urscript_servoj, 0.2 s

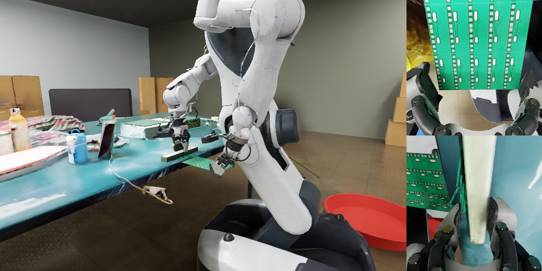R joints -23 -116 -31 -55 -4 4 60, 172 200 25, -16 7 -98, 98 -10 -17, 36. L joints 157 -65 -73 -108 77 17 -2, -49 237 -15, 41 -6 -91, -13 -99 1, 112. Camera -419 1024 316, 49 -84 -21, -86 -50 0
servoj([-0.4028, -2.0228, -0.5348, -0.9551, -0.0681, 0.0781, 1.0509]) # right
rq_move(179) # right
servoj([2.7358, -1.1406, -1.2777, -1.8837, 1.3433, 0.2895, -0.0368]) # left
rq_move(19) # left

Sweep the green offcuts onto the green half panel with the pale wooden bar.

servoj([-0.4166, -2.0201, -0.5399, -0.9863, -0.0697, 0.1118, 1.0486]) # right
rq_move(181) # right
rq_move(69) # left
